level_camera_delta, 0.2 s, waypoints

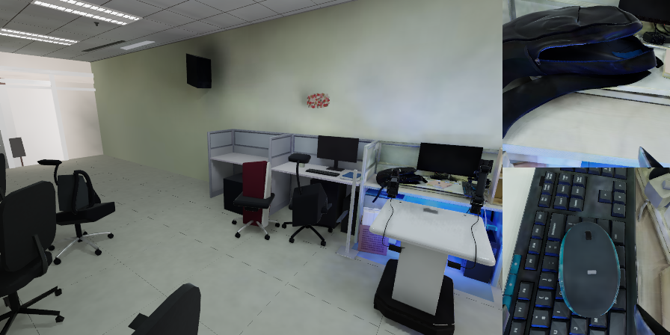R 2189 751 2360, 34 69 64, 87 3 -50, 85. L 1485 734 2479, 59 19 78, 80 -20 -56, 88. Camera 901, 0 24 97, 100 0 0

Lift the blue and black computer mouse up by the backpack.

R504499493499499501501 L500500500
